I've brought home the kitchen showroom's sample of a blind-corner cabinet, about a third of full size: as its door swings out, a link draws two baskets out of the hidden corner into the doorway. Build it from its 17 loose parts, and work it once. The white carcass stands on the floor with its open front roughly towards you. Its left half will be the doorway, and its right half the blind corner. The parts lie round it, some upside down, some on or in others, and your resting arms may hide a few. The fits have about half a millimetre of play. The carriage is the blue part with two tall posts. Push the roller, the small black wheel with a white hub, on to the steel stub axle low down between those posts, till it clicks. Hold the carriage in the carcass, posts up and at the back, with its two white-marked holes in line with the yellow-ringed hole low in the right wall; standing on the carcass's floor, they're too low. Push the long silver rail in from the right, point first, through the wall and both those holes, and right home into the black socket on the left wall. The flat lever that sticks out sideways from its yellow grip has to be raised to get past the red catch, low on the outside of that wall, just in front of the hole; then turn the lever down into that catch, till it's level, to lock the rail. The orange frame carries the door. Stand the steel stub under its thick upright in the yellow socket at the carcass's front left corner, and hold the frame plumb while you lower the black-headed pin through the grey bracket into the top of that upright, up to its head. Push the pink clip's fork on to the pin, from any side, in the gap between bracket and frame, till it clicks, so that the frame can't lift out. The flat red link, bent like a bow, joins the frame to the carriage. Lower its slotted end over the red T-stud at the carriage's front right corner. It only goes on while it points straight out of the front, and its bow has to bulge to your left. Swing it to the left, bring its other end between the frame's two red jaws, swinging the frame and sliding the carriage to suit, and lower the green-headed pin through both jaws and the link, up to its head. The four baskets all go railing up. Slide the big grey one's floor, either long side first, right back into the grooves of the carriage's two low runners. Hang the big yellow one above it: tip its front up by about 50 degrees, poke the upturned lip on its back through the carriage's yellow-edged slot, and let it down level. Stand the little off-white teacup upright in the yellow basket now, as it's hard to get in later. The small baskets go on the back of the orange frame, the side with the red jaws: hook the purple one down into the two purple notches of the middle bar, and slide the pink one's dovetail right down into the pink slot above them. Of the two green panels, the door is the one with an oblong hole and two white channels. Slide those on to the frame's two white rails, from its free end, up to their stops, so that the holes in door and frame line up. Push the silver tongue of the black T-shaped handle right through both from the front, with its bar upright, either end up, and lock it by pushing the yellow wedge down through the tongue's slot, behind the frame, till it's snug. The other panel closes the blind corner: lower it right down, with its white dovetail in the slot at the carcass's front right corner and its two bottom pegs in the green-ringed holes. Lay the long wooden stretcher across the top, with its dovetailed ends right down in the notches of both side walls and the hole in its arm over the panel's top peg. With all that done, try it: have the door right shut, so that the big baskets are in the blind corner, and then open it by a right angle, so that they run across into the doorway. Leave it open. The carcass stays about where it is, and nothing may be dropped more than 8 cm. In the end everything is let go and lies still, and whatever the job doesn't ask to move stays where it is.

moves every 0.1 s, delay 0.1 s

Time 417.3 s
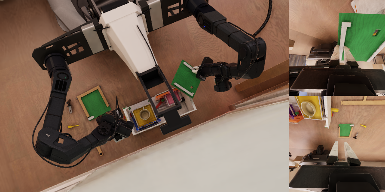C581 R460793270491598516411500454017 L559810328450584521456497410011

R499494503501491497500 L482491475496507504490
R499495503500492497500 L479494478496507505490
R499494503500490497500 L474496478495509505490
R499493505500488496500 L467496474494511507490
R499495503500492497500 L477497483496507505490
